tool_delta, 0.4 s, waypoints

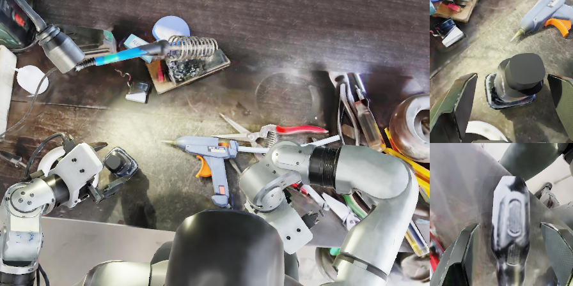R 105 862 5, 22 92 -31, -82 1 -57, 53. L -173 802 100, 63 63 45, 58 0 -81, 63. Camera 885, 0 99 17, 100 0 0

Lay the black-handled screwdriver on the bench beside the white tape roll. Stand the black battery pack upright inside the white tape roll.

R499500505500500500458 L498501507499498501458
